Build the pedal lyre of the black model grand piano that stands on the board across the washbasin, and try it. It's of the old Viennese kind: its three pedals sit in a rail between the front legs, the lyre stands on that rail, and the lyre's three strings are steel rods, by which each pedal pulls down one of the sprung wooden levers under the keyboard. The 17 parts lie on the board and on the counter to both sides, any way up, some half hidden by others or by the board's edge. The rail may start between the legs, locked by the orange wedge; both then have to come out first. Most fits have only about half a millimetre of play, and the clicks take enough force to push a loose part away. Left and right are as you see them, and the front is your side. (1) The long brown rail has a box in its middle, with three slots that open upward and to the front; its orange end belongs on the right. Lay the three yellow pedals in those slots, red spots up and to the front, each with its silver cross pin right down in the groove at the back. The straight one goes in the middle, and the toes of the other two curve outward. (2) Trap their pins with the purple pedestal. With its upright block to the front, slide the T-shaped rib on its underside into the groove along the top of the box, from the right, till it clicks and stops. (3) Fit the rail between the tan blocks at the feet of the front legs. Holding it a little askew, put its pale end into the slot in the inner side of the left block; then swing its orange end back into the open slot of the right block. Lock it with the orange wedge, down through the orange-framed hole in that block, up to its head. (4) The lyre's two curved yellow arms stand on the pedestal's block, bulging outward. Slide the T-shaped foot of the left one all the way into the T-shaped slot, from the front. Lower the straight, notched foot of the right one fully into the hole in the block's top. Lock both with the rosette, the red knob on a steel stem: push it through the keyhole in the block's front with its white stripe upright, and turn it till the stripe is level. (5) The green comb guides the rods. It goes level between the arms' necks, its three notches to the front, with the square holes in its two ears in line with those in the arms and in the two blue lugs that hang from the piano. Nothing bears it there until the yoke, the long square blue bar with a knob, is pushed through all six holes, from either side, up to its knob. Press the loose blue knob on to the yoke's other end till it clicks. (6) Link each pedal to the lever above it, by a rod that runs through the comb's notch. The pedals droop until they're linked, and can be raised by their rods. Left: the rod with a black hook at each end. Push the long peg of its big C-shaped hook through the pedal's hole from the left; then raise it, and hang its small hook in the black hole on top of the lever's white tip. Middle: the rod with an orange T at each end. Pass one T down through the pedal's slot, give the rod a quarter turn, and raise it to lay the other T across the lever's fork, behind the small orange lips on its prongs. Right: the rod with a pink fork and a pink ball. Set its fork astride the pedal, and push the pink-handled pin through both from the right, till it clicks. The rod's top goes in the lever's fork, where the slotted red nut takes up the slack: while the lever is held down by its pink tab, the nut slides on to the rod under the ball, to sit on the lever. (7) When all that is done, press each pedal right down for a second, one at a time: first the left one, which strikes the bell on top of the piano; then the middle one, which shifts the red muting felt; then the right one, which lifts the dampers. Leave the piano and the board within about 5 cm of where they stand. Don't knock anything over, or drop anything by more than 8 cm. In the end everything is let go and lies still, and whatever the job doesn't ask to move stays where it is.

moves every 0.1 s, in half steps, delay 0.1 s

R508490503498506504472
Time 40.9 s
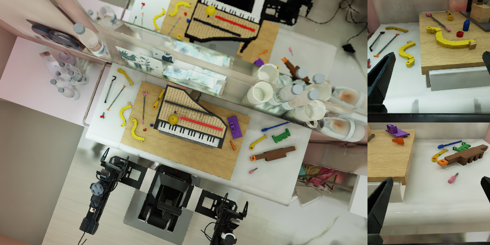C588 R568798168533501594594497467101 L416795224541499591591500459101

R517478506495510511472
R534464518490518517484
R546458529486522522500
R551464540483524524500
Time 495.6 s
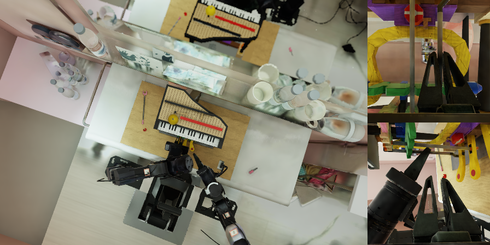C588 R511772224452521585522597488008 L495775248521561576403502525005

L498504500
L500500500
hold
hold
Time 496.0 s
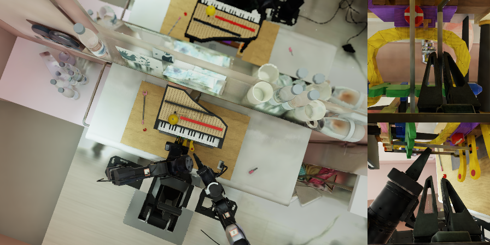C588 R511772224452521585522597488008 L495775248521561576403502525005

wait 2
L500502500
hold
L500504500500500500514
L500506502500500498512
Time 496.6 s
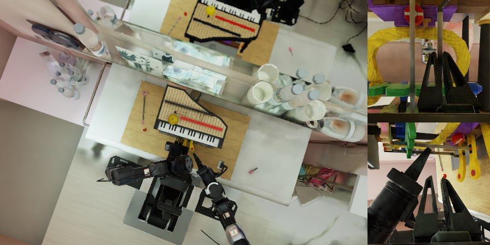C588 R511772224452521585522597488008 L495775248521561576403502525006

L500506502500500500508
hold
hold
hold
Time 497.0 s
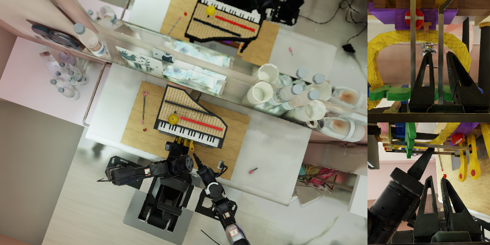C588 R511772224452521585522597488008 L495777248521561576403502525016

L500496496
L499494494
L498488484
L495484476
L491478471498498496500
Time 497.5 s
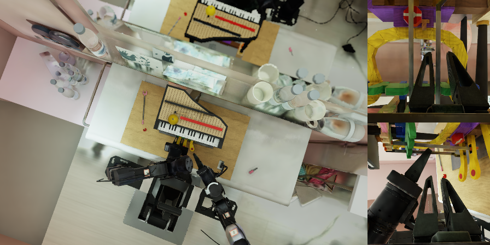C588 R511772224452521585522597488008 L494775246520562576403502524016

L483476474495494495500
L473490491489488489500
L465506508482480484500
L456514519480476484500
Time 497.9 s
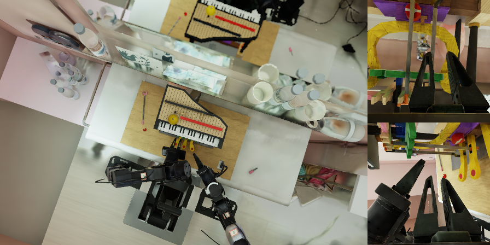C588 R511772224452521585522597488008 L491772243520565573402510518016

L454514521480474482500
L454514517480472482500
L453514516480472484500
L455514513480472484500
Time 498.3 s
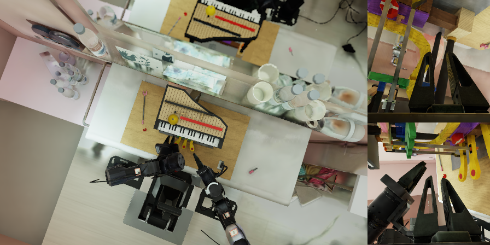C588 R511772224452521585522597488008 L482776246516573566403524496016

L455514511482472484500
L455512509482472484500
L457512507482470484500
L456512505482470486500
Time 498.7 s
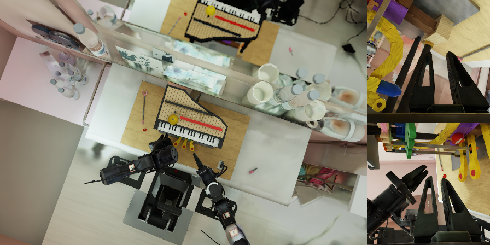C588 R511772224452521585522597488008 L474779248513580559410534473016

L456514503482470486500
L456512501482470486500
L456512499482470486500
L457512497482470486500
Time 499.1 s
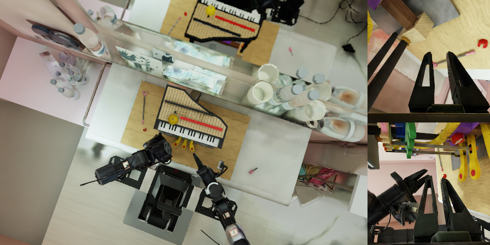C588 R511772224452521585522597488008 L466781249510586550423539450016

L459512497482468486500
L459510497484468488500
L461508494484468488500
L458500505488466487500
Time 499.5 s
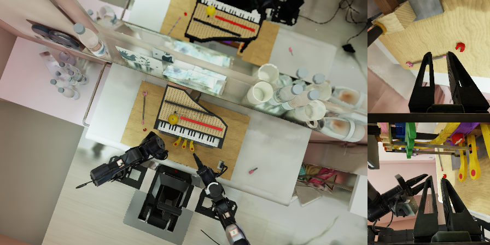C588 R511772224452521585522597488008 L458784248509591541441538429016

L457492515493466489500
L454486523497464490500
L455484527499464492500
L453480528499462492500
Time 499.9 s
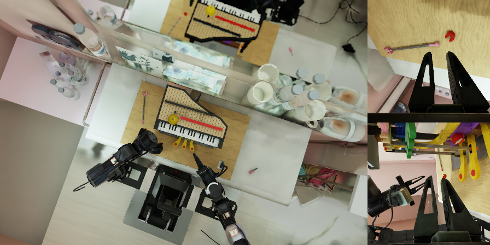C588 R511772224452521585522597488008 L448782251505592539466538414016

L451480526499462490500
L450480524501462490500
L450480522501462492500
L450480520501462492500
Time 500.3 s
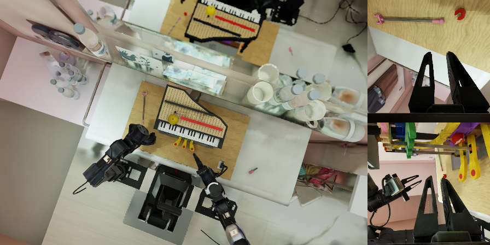C588 R511772224452521585522597488008 L440779255501592539489539409016

L450480518503462492500
L458484517501462490500
L466488516501464490500
L487500524501464488500
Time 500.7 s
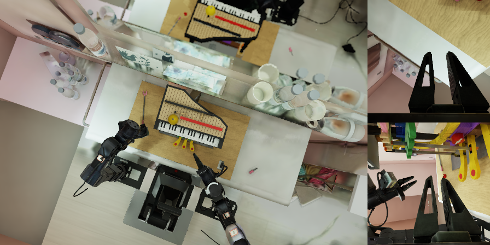C588 R511772224452521585522597488008 L431776258497592540517540410016

L505510530500466484500
L518518534498468484500
L518518534498466484500
L520518534498466484500
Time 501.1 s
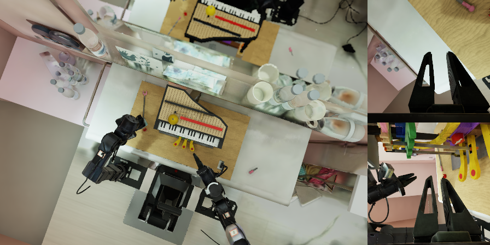C588 R511772224452521585522597488008 L432778263497592539544536418016

L518518534498466484500
L518520534498468484500
L518520534498468484500
L518522534500466484500
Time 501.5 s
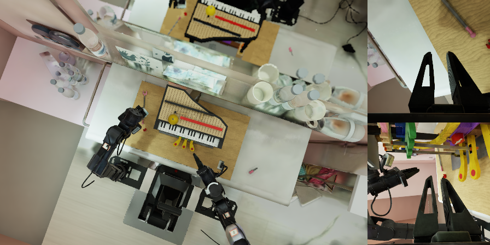C588 R511772224452521585522597488008 L436781268499593537566528431016

L518522534500466484500
L516524532498468484500
L516524534496468484500
L516524534496466486500
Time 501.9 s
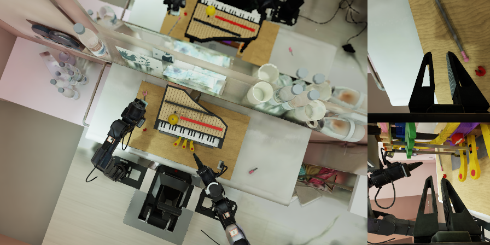C588 R511772224452521585522597488008 L440786275501593536586517452016

L514526535498466486500
L514526533498466486500
L511524529498470486500
L509518521499482490500
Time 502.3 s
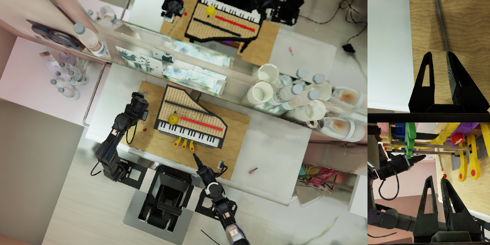C588 R511772224452521585522597488008 L443790281502594535596508474016

L506514517499484492500
L506512515499482492500
L506514515497484494500
L506514515497486494500
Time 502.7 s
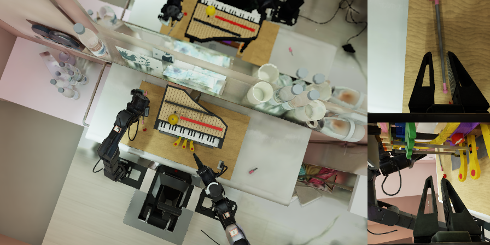C588 R511772224452521585522597488008 L444792283503594535599503484016

L505510511500490496500
L503510510500490496500
L503510512500490496500
L503512512500490496500
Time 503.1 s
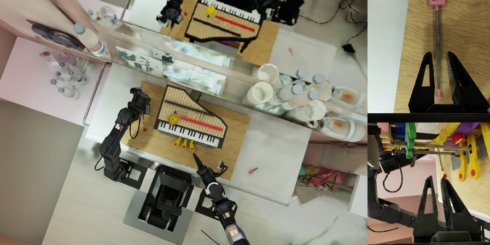C588 R511772224452521585522597488008 L445794285503594534600499493016

L503508508500494498500
L500504504
hold
hold
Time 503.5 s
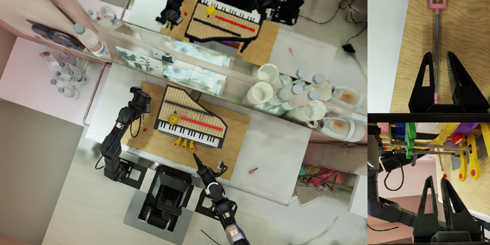C588 R511772224452521585522597488008 L445795286503594534600498495016

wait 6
L500514504
L501528508
L499534508
L499530508498502500500
L499526506
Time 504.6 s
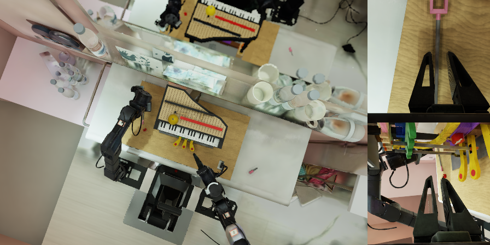C588 R511772224452521585522597488008 L446800288503594534600498496016

L498518504
L500516502
L500514504
L500516504
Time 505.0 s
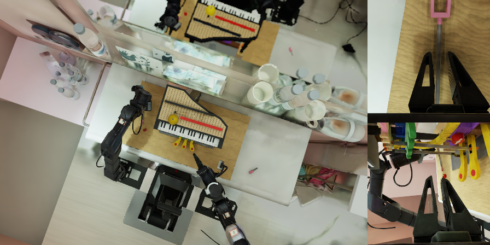C588 R511772224452521585522597488008 L445803289503594534600498496016

L500514502
L500514502
L500514502
L500510502498502500484
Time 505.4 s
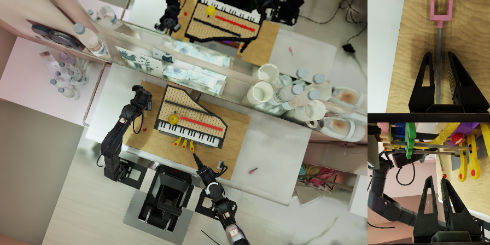C588 R511772224452521585522597488008 L446806290503594534600498496016

L500504500498502500484
hold
hold
hold
hold
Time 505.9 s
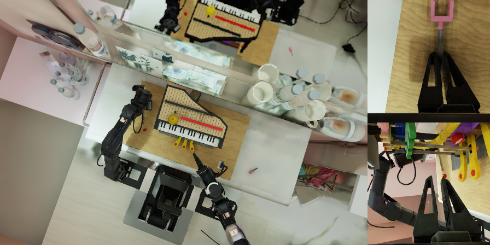C588 R511772224452521585522597488008 L446807291504594534600498495005

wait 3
R511498507497500494500 L500490500
R524496515497498488500 L500478500
R549490522496498482500 L499454490504502502496
R570490526495498478500 L498434482508506501496
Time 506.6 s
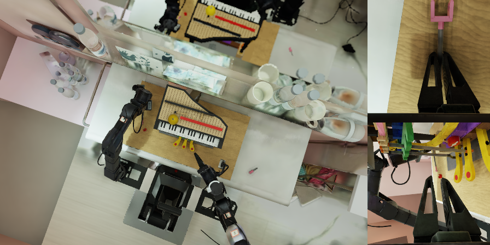C588 R514773225451526583529595487008 L445805290502595532600499495005

R559490521496502486500 L500442484506506501496
R544490515499504494500 L497444470508510503496
R531494508497500494500 L488448453509516509496
R533494506497502494500 L485446439509518509496
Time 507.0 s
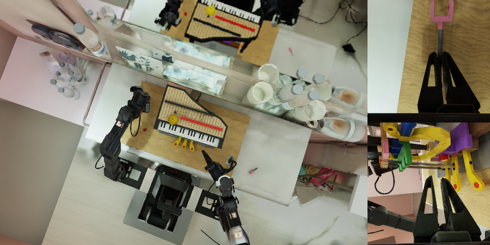C588 R523772227452533581537592485008 L443796286500594535599503490005

R521494506 L481446438511516509496
R510498503 L476452436509516511496
L476454436509518511496
L487468459507512505496
